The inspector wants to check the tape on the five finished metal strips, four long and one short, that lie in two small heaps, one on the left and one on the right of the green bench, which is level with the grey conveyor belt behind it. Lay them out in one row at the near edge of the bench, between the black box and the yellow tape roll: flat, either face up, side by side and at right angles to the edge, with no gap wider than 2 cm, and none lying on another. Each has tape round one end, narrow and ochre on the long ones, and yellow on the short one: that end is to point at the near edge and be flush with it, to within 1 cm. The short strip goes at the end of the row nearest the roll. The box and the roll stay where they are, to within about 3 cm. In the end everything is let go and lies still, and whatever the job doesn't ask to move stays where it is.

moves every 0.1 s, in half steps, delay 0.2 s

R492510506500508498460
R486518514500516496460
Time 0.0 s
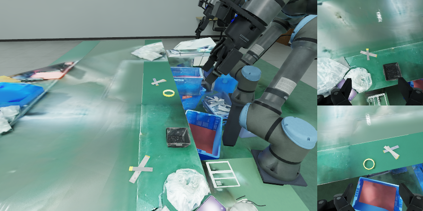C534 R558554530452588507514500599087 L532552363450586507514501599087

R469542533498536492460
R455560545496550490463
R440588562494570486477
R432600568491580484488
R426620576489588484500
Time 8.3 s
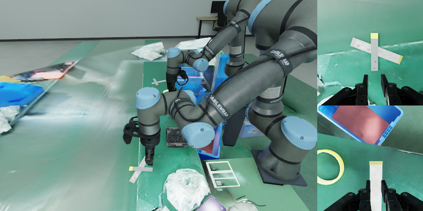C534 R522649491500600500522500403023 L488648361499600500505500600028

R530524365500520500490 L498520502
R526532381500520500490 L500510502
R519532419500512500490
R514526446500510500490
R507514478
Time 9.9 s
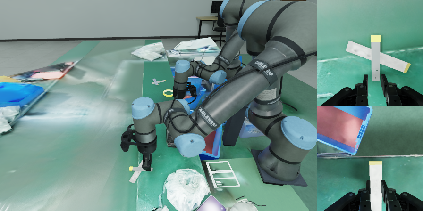C534 R529656458500600500505500400023 L487655361500600500505500600028

R504518502 L500520504
R504512502 L500514502
R500506500 L500506500
L500504500
hold
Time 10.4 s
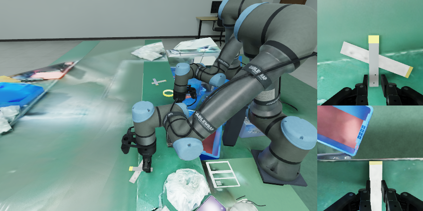C534 R530660459500600500505500400023 L486659362500600500505500600028

hold
hold
R500500500500498500514 L500502500
R500500500500498500510 L500504500
R500500500500498500510 L500506500
L500506500
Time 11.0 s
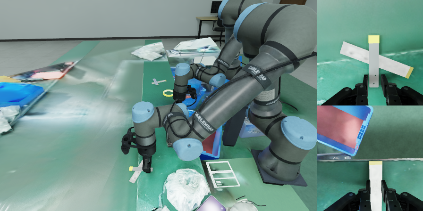C534 R530660459501600500506500400031 L486659362500600500505500600028

L500504500
L500504500
L500504500
L500506500
L502506500
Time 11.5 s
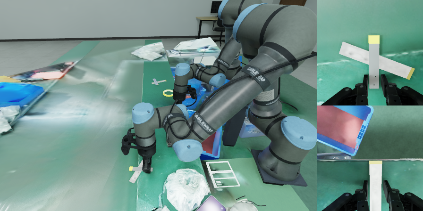C534 R530660459500600500506500400033 L486660362500600500505500600028

L500500500
L500500500
hold
hold
hold
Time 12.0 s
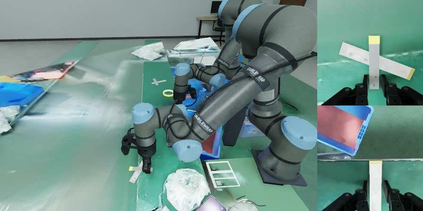C534 R530660459500600500506500400033 L486660362500600500505500600028

hold
L500500500500500500480
L500500500500500502480
L500500500500500502481
L500500500500500500500
L500500500
hold
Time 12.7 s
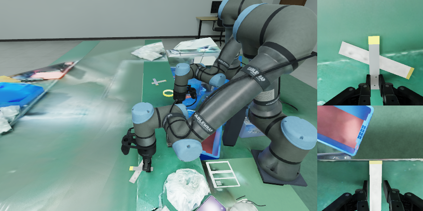C534 R530660459500600500506500400033 L486660362500600500505500600018

L502498500500500500514
hold
L500498500500500500488
L500498500500500500479
L500498500500500500474
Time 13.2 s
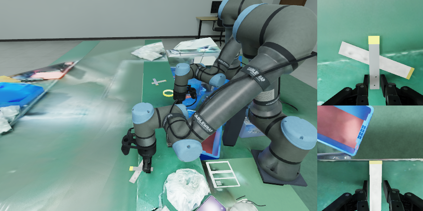C534 R530660459500600500506500400033 L486660362500600500505500600032

L500498500500500500487
L498498500500500500488
L500500500500500500488
hold
hold
hold
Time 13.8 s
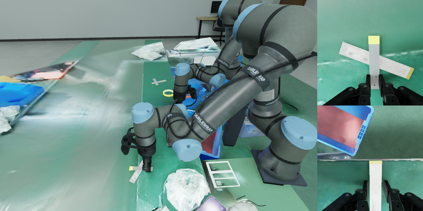C534 R530660459501600500506500400033 L487660362500600500505500600018

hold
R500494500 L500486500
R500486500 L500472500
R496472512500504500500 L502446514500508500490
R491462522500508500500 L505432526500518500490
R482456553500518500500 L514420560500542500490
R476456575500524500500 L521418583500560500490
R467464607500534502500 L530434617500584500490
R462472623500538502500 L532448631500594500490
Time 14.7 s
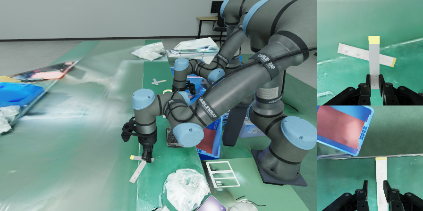C534 R527653467501600500498500400033 L489645371501600500526500597018

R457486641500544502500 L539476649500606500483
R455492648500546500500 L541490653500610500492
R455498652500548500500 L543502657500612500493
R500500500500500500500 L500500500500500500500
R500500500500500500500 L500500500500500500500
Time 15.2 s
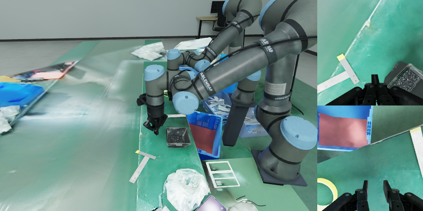C534 R518649497500600500465500406033 L497639403500600500588500548000

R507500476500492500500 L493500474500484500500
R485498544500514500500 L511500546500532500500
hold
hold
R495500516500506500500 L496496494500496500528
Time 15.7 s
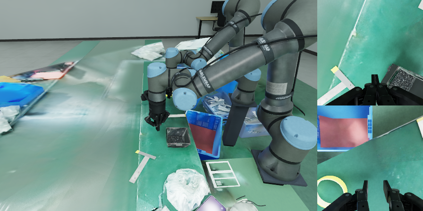C534 R518649498500600500465500406033 L497639403500600500588500548000

R489500534500512500500 L490492490500490500528
R477498581500526500500 L477486479500478500527
R468498609500534500500 L469482471500470500515
R457498643500544500500 L465486463500464500500
R455500652500548500500 L463488461500464500500
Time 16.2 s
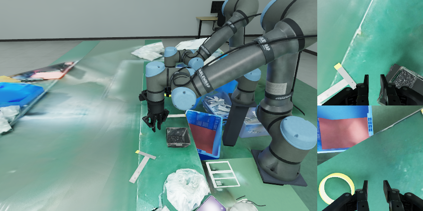C534 R515649509500600500453500412033 L494637400500600500582500557028

R453500662500550500500 L461506461500462500500
R453502660500550500500 L461522459500460500500
R451502662500550500500 L461548461500460500500
R453502662500550500500 L461560461500460500500
R453504662500550500500 L461570463500464500500
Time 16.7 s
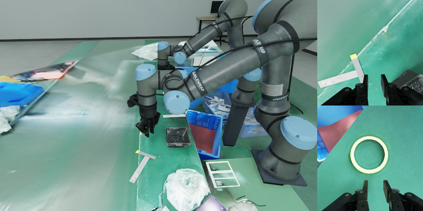C534 R504649544500600500424500435033 L485639391500600500561500579028

R453510660500550498500 L463570463500464500500
R455518650500548498500 L471556473500474500500
R458522639500544500500 L479542481502480500500
R471522603500532500500 L490520492502492500500
R480518573500522500500 L496510494
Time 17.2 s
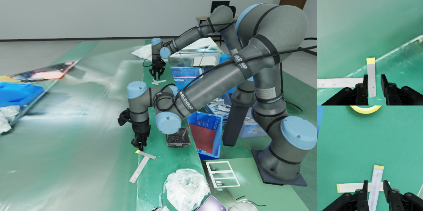C534 R493652579500600500405500468033 L478652385500600500541500591028

R493510532500510500500
R496504514
hold
hold
hold
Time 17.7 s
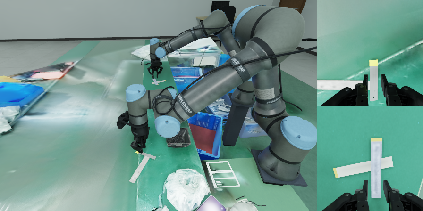C534 R491654588500600500403500477033 L478653384500600500539500592028

R498510502 L498512500
R494522502 L498524502
R494532502 L498534502
R494534502 L500534502498500498500
R496524502 L500526502
R500520502 L500518502
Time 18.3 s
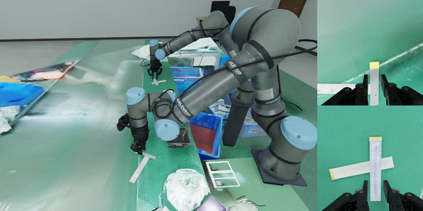C534 R490658588500600500403500477033 L477658384500600500539500592028

R500508500 L498506502
R500506500
hold
hold
hold
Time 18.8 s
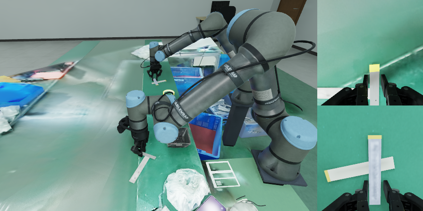C534 R490660588500600500403500477033 L477660384501600499539500592028

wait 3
R500500500500500498479 L500498500500500500480
R500500500500500498479 L500498500500500500480
R500500500500500500480 L500498500500500500481
R500500500500500500490 L500494500500500500490
R502500500500500500490 L500494500500500500490
R502500500500500498490 L500494500500500500490
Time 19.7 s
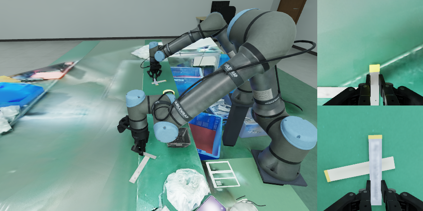C534 R490660588500600500403500477023 L478660384501600499539500592018

L498496500
hold
hold
hold
R500492500
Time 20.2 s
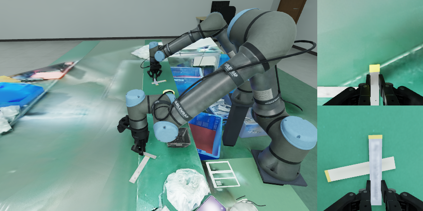C534 R490660588501600500403501477023 L478659384501600499539500592018

R500486500
R502470486500496502490
R503458474500492502490
R512452440500480502490
R519454415500472500490
R526460381500460500490
R528468367500456502490
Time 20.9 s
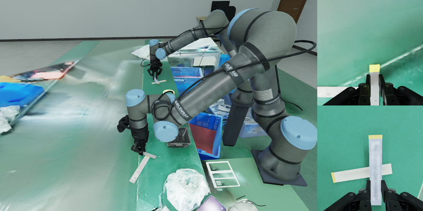C534 R492653579501600500405501468023 L478659384501600499539500592018

R533482351500450502490
R533490347500450502490
R535494343500448500490
R533496343500448500490
R535496343500448500490
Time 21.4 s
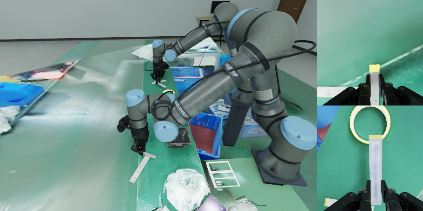C534 R499650547501600500423500436023 L478659384501600499539500592018

R535496343500448502490
R535496343500448502490
R535496343500448502490
R533496343500448500490
R535496343500448500490
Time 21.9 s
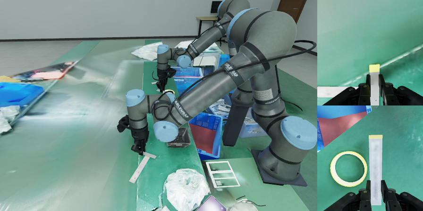C534 R507649511500600500455500411023 L478659384501600499539500592018

R533504347498450500490
R533512353498452502490
R530522371498458500490
R526526387500462500490
R517526421500474500490
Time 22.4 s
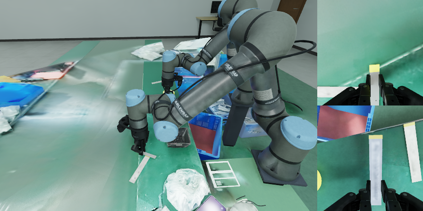C534 R514651478500600500492500400023 L478659384501600499539500592018

R514522446500482500490
R505512478500492500490
R504506490
hold
hold
